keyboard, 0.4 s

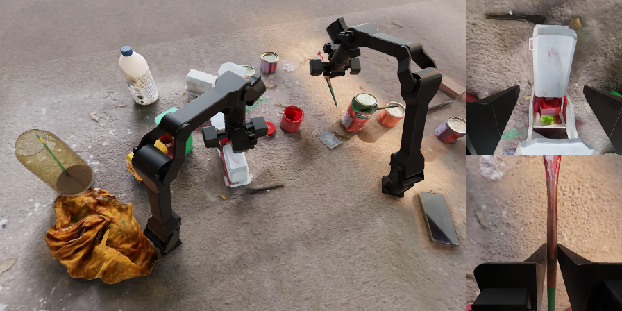R 386 701 798, -1 95 31, 100 0 3, 10. L 3 648 429, 0 100 0, -97 0 -25, 86. Camera 784, 0 86 52, 100 0 0

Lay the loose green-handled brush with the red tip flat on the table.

R> a1 f22 s2 x10
